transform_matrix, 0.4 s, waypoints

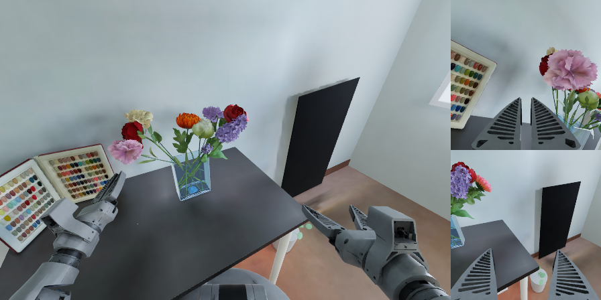R 215 -258 197, 93 0 -36, -1 -100 -2, 119. L 344 377 201, 99 -3 11, -7 -89 46, 18. Base. Camera -117 23 602, 84 0 -54, 0 -100 0
right matrix: 0.355 -0.013 0.935 0.215 -0.023 -1.000 -0.005 -0.258 0.935 -0.020 -0.355 0.197; gripper: 0.119
left matrix: -0.088 -0.074 0.993 0.344 0.464 -0.885 -0.025 0.377 0.881 0.459 0.112 0.201; gripper: 0.018
base: 0.000 0.000 0.000

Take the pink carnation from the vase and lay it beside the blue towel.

right matrix: 0.355 -0.013 0.935 0.215 -0.023 -1.000 -0.005 -0.258 0.934 -0.020 -0.356 0.197
left matrix: -0.336 -0.126 0.933 0.335 0.611 -0.783 0.114 0.274 0.717 0.609 0.340 0.223; gripper: 0.020
